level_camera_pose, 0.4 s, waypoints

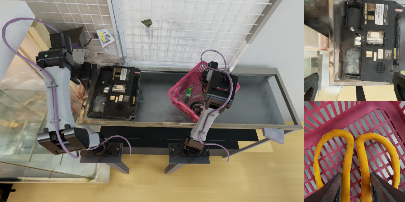R 390 879 534, 41 90 13, 29 1 -96, 34. L -286 595 449, 2 89 46, 100 -1 -2, 90. Camera 896, 2 88 47, 100 -2 0
R598720384541590513529501404034 L429649362502589546600499498090

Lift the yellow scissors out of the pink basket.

R596710383540591512530499405000
